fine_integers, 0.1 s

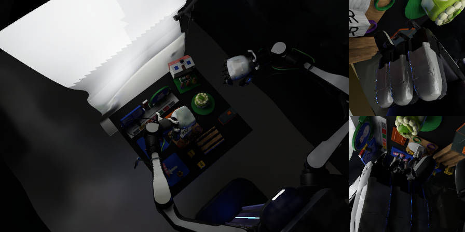R 407 -290 161, -43 44 -79, -71 -70 0, 24, tips 40 96 67, 43 46 72, 23 74 5, 38 72 -9, 49 71 -26. L 426 -5 49, -57 2 -82, -4 -100 0, 76, tips 30 -123 77, 31 -22 80, 17 -76 7, 31 -76 -4, 42 -79 -24. Camera 215 248 1392, 21 -19 -96, -68 -74 0
40676,-28997,16110,-25412,10630,8779,2397,4049,9616,6688,4307,4633,7228,2307,7433,454,3807,7180,-950,4939,7053,-2602,42624,-501,4885,-29814,529,9402,7598,2958,-12334,7700,3118,-2162,8028,1716,-7638,740,3101,-7560,-374,4224,-7947,-2421

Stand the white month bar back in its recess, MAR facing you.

40671,-28985,16110,-25424,10605,8782,2828,4051,9526,6670,4307,4671,7216,2307,7433,454,3807,7180,-950,4939,7053,-2602,43049,-484,5277,-29932,622,9107,8009,2973,-12277,7700,3131,-2218,8024,1714,-7638,738,3101,-7560,-374,4222,-7946,-2423
